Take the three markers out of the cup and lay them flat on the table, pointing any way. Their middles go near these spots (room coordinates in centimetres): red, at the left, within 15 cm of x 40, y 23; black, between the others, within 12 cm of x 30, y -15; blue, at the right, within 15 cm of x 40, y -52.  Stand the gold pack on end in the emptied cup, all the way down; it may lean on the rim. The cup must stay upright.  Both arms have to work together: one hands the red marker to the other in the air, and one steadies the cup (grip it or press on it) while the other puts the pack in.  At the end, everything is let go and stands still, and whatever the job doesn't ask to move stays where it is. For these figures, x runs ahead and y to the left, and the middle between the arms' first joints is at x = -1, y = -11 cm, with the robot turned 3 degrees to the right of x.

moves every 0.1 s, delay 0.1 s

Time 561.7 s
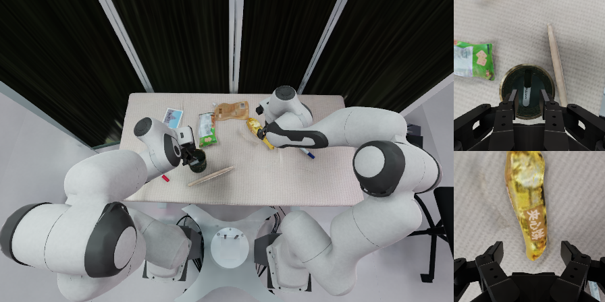C568 R550768378500600501586499551072e596637294 L465753344536593507520499402027e432616256

R496536508499493500500 L508534508500505503500
R498536505499495500500 L506534508500503504500
R498530506501496500500e506522519 L504532508501501504500
R498525507e505519516 L503528507501501504500
R497517508 L500521507501500504500
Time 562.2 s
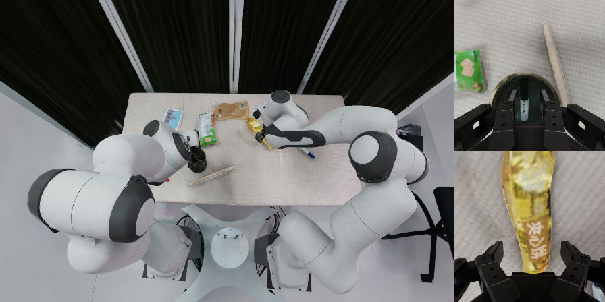C568 R550779378500600498583501556072e599644301 L470762345537593504516498401027e438616269

R497511507 L498515506501500504500
R497505507 L496509506501499503500
R497502507 L495505505501499503500
R498500507 L495503504501499503500
R498500507 L495503503501500503500
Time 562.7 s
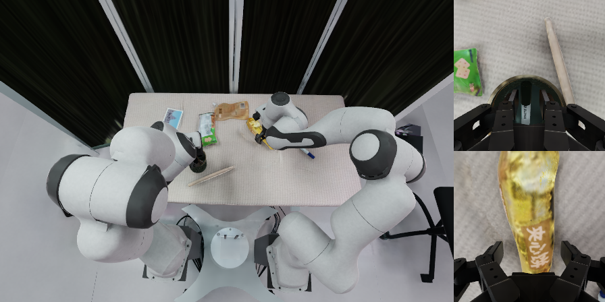C568 R550783378500600498583502556072e601648303 L471766345536593504516498401027e443617275

R498501507 L495503503501500503500
R498501505 L495503503501500503500
R499500503 L496503502
R500499502 L497503501
R502498501 L499502500
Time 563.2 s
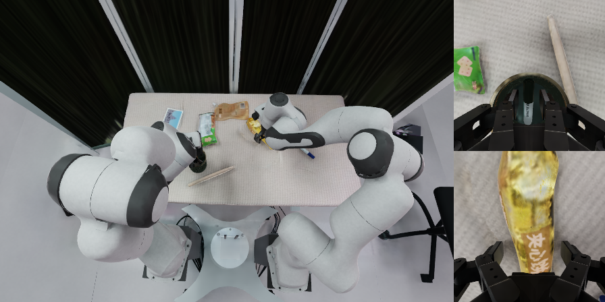C568 R549783380500600500583500556072e600648304 L470766346534594505516499401027e444617275

R503498500
R502498500
R502498499
R502498499
R502498499
R502498499
R502498499
R502498499
R501498499
R501499499
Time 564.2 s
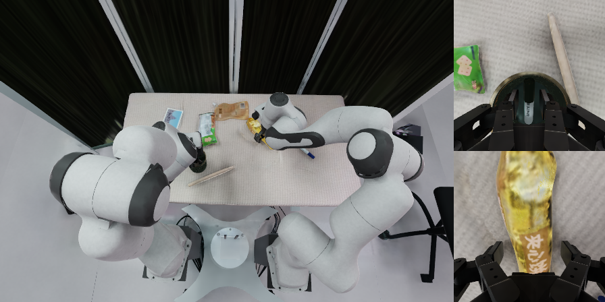C568 R549783380500600501583500556072e599648304 L470767346534594505515500401027e444618276

R501499498
R500500498
R500500497
R500500497
R500500497
R500500497
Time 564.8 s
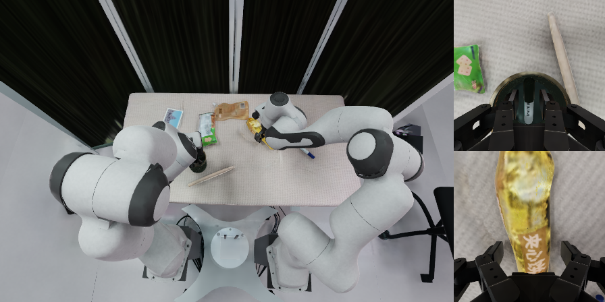C568 R549783381500600501583499556072e599647304 L470767346533594505515499401027e444618276

R500500497499500500460 L500499500500500499491
R500500498499500500460 L500499500500500499491
R500500499499500500460 L500499500500500499492
R500500499499501500460
R500501498499501501460
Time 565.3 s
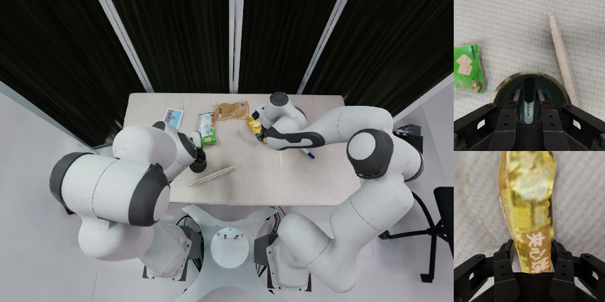C568 R549783380500600501583499556043e599647304 L470767346533594505516499401018e444618276

R500501499499501501460
R500501499499501501460
hold
hold
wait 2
L502500500
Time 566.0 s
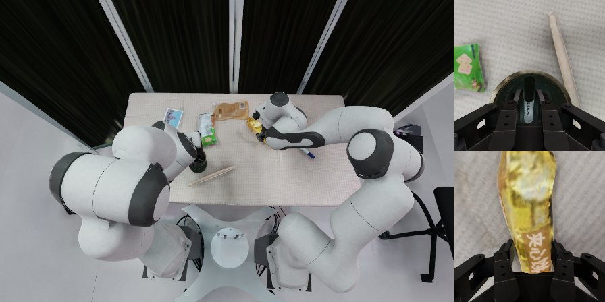C568 R550783380500600500583500556043e599647303 L469767346534594505516499401018e444618276

L502502501
L504505502
L506509503
R498496500 L507512503
R498491500 L507516503
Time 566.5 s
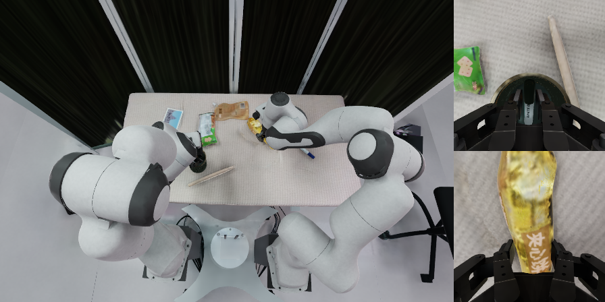C568 R550783380500600500583500555043e600647303 L470767346536593505516499401018e444618276

R498480500499500501490 L507517502
R499471501498501501490 L507517502499501503500
R502463502492507504490 L505515502499501503500
R504460502487513505490 L504512501500501503500
R506458505483517507490 L503511500500501503482
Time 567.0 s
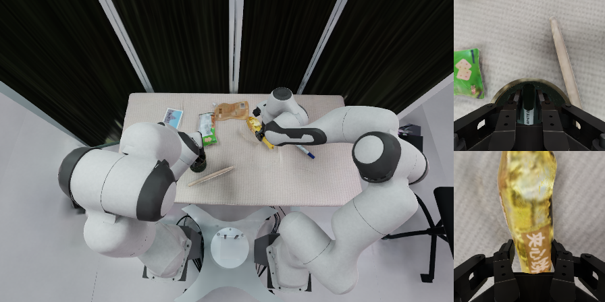C568 R547776378495600493587508549043e601646301 L472769347536593505516499401018e447618279

R505458509481520509490e515508498 L503509500500500503482
R505460510479521511490e517514501 L503509500500500503484
R503463510478523513490 L502509500500500503485
R503467509478524514490 L500509499499501503485
R504470509477526515490 L498509498499501503490
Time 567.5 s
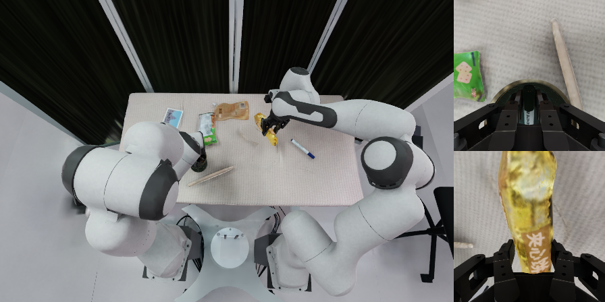C568 R550759375476592468594530515043e606645297 L473769348536593506516500401015e448619279

R506472507477527515490 L497507496499501503490
R509473505476527515490 L495505494499501503490
R512474504476527515490 L493501490499501503490
R514474503476527514490 L490496486499501503490
R515475503476527514490e533530495 L488491484499501503490
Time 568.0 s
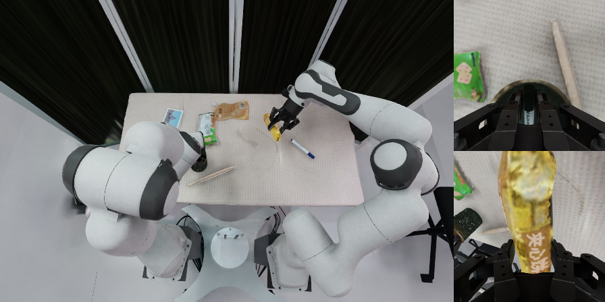C568 R554749372451575456587544477043e612650295 L473769348536593506516500401015e448619279

R516475502475527513490e532529492 L487485482
R516474502475526514490 L488479483
R516473502475526514490 L491472486
R516473502475526514490 L495459492502497499490
R517473501475526513490 L498448495502497499490
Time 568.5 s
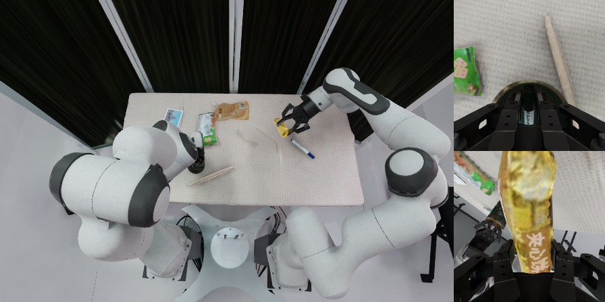C568 R560739369424550458564543437043e622655289 L470766345532595503513498401015e443617274

R518474500475526513490 L502435497502497498490
R518475497474526513490 L504426498502498497490
R517477494474525513490 L502434497502498498490
R517477492474525513490e520500461 L500445497502498499490
R517478491474525512490e516496458 L498466496
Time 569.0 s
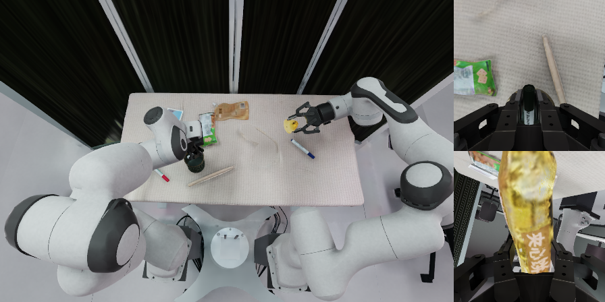C568 R567728368406523475531528409043e629656279 L472745347534594503514498401015e432616256

R517477491474525511490 L497482495
R513482494478522508490 L496493495
R510487495482518505490 L495498495500498502490
R504495497488511501490 L495498495500498502490
R499500499493506497490 L495498495500498502490
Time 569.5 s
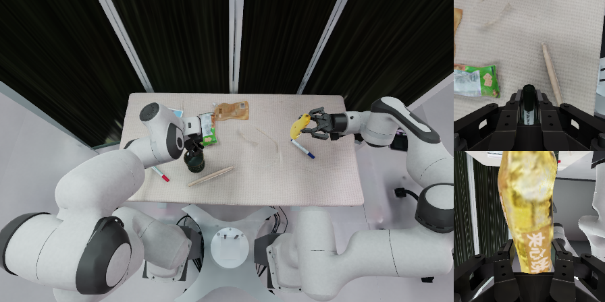C568 R573718365400501499501505400043e633655265 L472739347536593505514499401015e429617248

R496503502496502495490 L496498495
R496504504497501495490 L497498495
R497504504497501495490 L499498495
R499505504498502495490 L500498496
R499505503498501496490 L500499497
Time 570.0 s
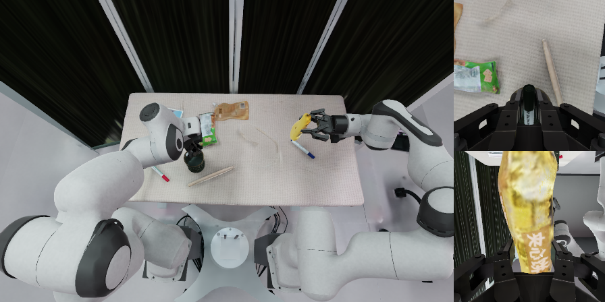C568 R573718364400500501499501400043e633654262 L471739347534594505516499401015e429617247

R499503502499500497490
R499502501
R500502501
R501502500
R502502500
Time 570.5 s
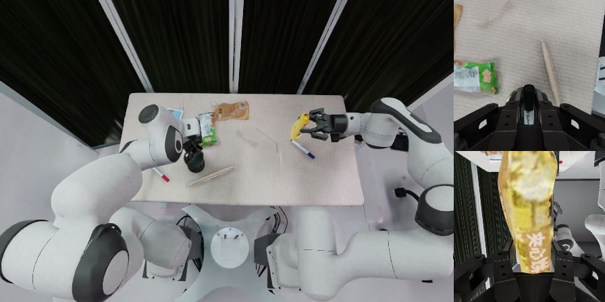C568 R572719365400504502498500400043e631651263 L471739346534594505516500401015e429617245

hold
hold
hold
R500498501
R499498501
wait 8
L510503496499500503490
L521504490499500506490
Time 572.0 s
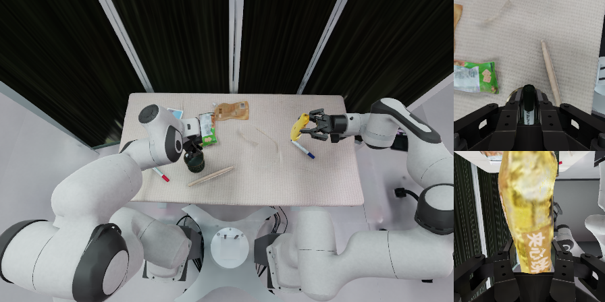C568 R573719365400504502498499400043e631651263 L471739346534594505516500401015e429617245

L543508478497500513490
L561512468497500517490
L573515460497500520490
L577517457497500521490
L576520459496500521490
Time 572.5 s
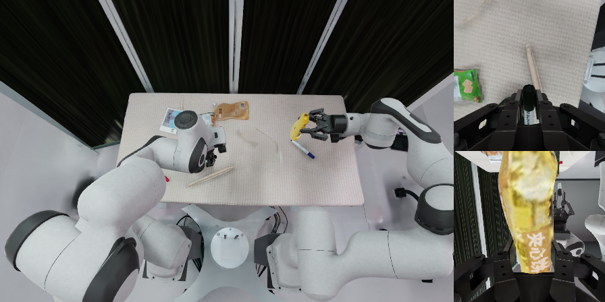C568 R573719365400504502498500400043e631652263 L491742333512599502516500401015e437617247

L575522463495500520490
L566533470494500520490
L558544476493499520490
L542555485492499520490
L529563492492498520490
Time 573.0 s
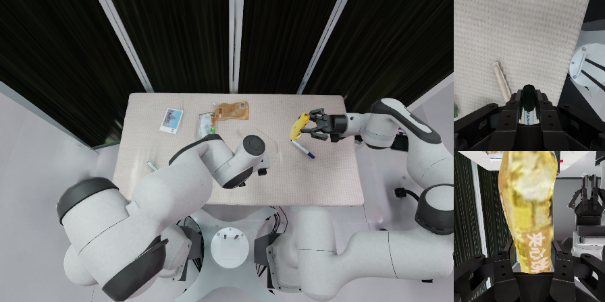C568 R573719365400503502498500400043e632652263 L511751320487599502514504401015e450617258

L518563499492498517490
L511561502493497514490
L508552502495497509490
L505542503497498505490
L504529503499499503490
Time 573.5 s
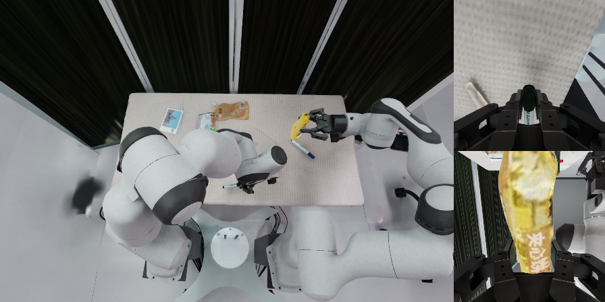C568 R573719365400503502498500400043e632652263 L516774318468595495515500401015e465625286

L504520504
L506512504
L506507504
L506504503
L505502503
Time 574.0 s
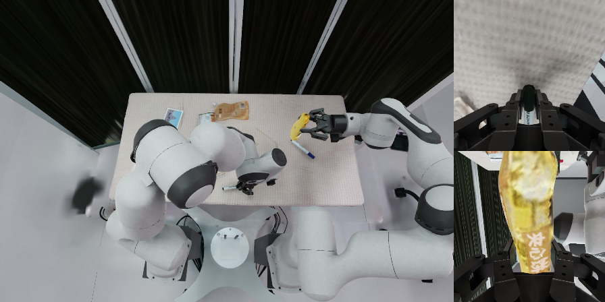C568 R573719365400503502498500400043e632652263 L516781318465594493515498401015e469629293

L505501503502499499517
L504501503501499499517
L504501503501499499517
L504501503501499499507
L504501502
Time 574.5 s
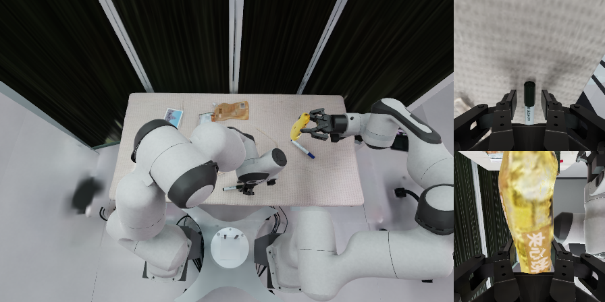C568 R573719365400503502498500400043e632652263 L516781318466594494516499401032e470629293

L503501501
L502501500
hold
hold
hold
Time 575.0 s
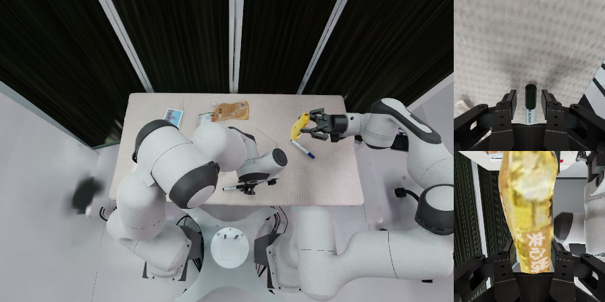C568 R573719365400503502498500400043e631652263 L517781319466594494516500401032e470629293

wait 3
R492501497
R483501495
R465501490 L500488499501500498500
R449502487 L500477500501500495500
R438504485 L499452500502500490500
R433504484499503499490e489484494 L495429499503501485500
R434506483500504498490e489484495 L477415503505502482468
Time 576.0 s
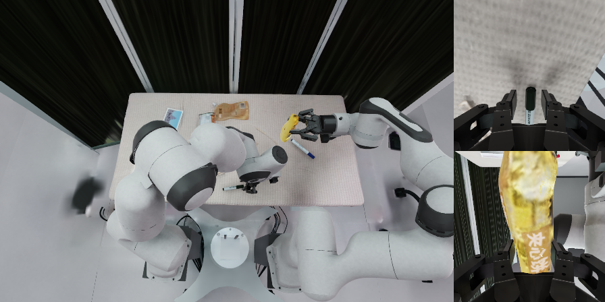C568 R559717362400502498502500400043e631651263 L520777319472596493518498402032e467627289

R436506482501505498490 L457411506507503481468
R437507482501505498490 L432428511509503482471
R438508482501504498490 L416446514509502482487
R438509482501504498490 L406468516509501482500
R438510484501504498490 L404483516508501481500e456503429
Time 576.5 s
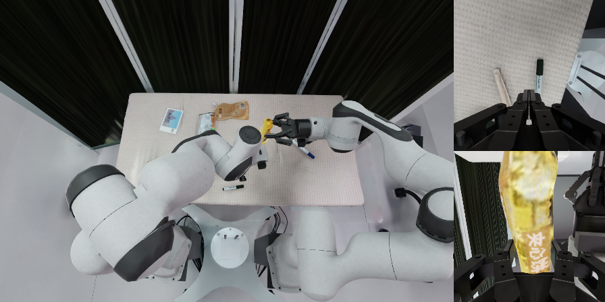C568 R535716357400501499501499400043e629649264 L509751326497600496517497401001e449616260

R437511485501503497490e493498517 L407491516507501481500e463506445
R435511485501503497490e495502522 L410494516506501481499
R434510485501503498490 L413494516506501481499
R434507485 L417493516506502480499
R434506485501503501490 L424497516506502480499
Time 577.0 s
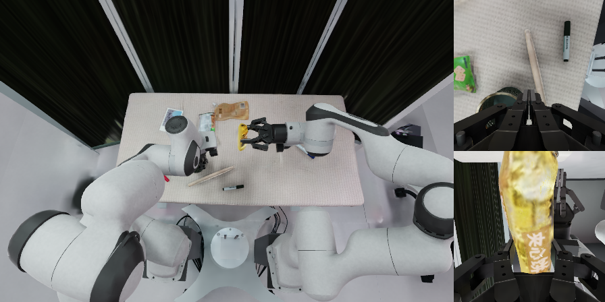C568 R511717352400505500500499400043e626648270 L475747337521598502517498402001e435617246

R435505485500503502490 L431500515506502479499
R435505485500503503490 L455512509505502480499
R435505485500503503490 L475522508504503482499
R437507485500502502490 L494527505502503487499
R439508486 L505529503500504493499
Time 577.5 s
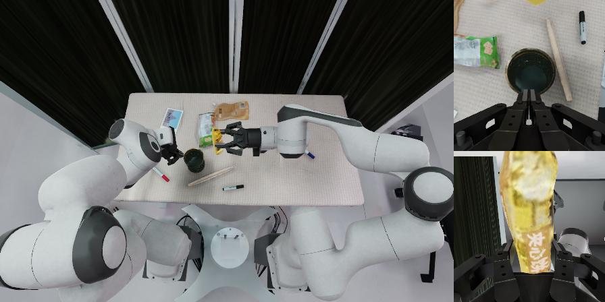C568 R487718347400505500500500400043e623652283 L452749344546588510519501402001e427617249

R447509492e492545550 L507523503499504498499
R454510498500503501490e490545546 L506517503500504500499
R461511502500504502490 L505509503500503500499
R465513503499504502490 L504504502501503499499
R472515503499503502490 L504501501502502498499
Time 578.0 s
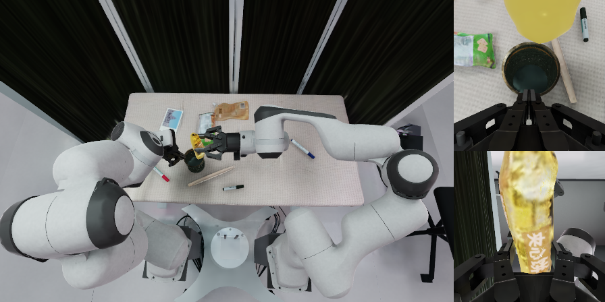C568 R468719344400504500500501400043e619662299 L452756345548588507517498401001e429616261

R477516502 L504500500502502498499
R485514502 L505500499502502498499
R490512502 L505501498502502498499
R494511501 L505501498
R496511501 L503501498
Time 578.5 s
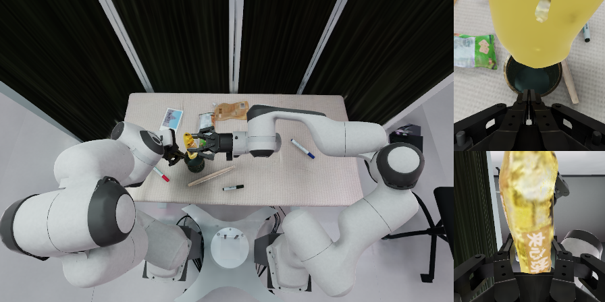C568 R464720345400502500500500400043e617668304 L453756345549587508516500401001e429616261

R496512500 L502501497
R496512500 L501501497
R495510499 L501501497
R495506499 L501501497
R497502500 L501501498
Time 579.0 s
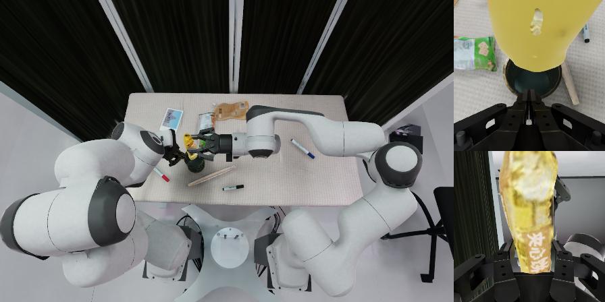C568 R463723344400504502498499400043e617670305 L453756345549587508516500401001e429616262

L500500498
R501499502
R502499501
hold
hold
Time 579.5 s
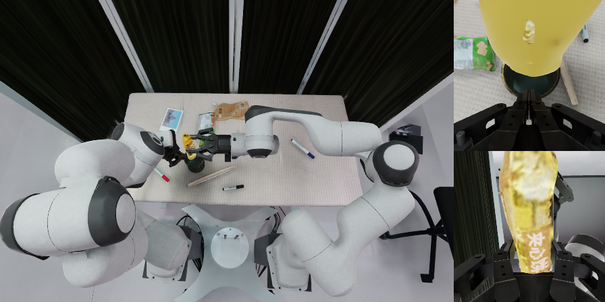C568 R462723345400503502498499400043e617672306 L453757344549587508516500401001e429616262

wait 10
R500500498
R500500498
R500501498
R501501498
R501501498 L500501500
L500504499
L501506499
L501508498
L502510499
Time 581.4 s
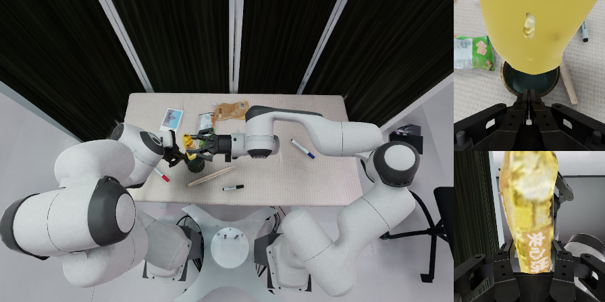C568 R463723345400503502498500400043e617672306 L453757344550587508515500401001e429616262

L502511500
L502513501
L501514502
R499502500 L501515502
R499505500 L500516502
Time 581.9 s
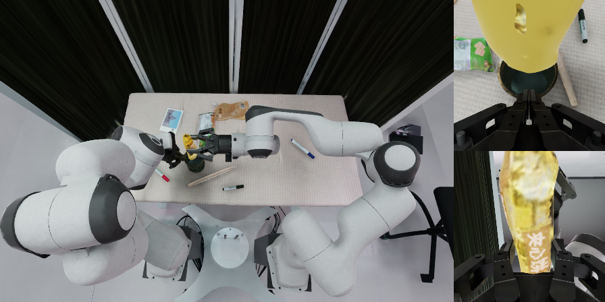C568 R463723345400504502498500400043e617671306 L454758343552585509516501401001e429616263

R498513501 L499516502498501503499
R497521501500500499490 L499516501498501503499
R496531501500500498490 L498516501497501504499
R493537501500500497490 L498516501497501504499
R491540501500499497490 L498514501497500504499
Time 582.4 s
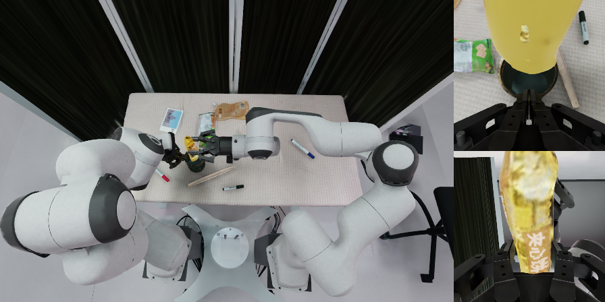C568 R464728344400506502498500400043e616672307 L454758344552585510516502401001e429616263

R489542504500500496490 L498512501497500504499
R487542506500500496490 L498510501497500504499
R486542507500500495490 L498508501497500504499
R485539507500500495490 L498508501497500504499
R483536507500501495490 L498508501497500504499
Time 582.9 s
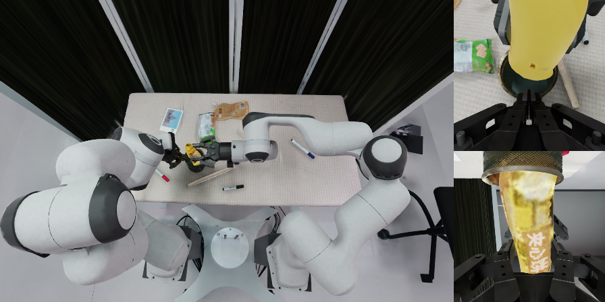C568 R464742343401513501499500400043e613673310 L454758344552585510516502401001e429616263

R484530506499501495490 L498508501497500504499
R485525506499501495490 L498508501497500504499
R487520505499501496490 L498508501497500504499
R488517505499501497490e493526512 L498508501497500504499
R489514505e496526510 L498508501497500504499
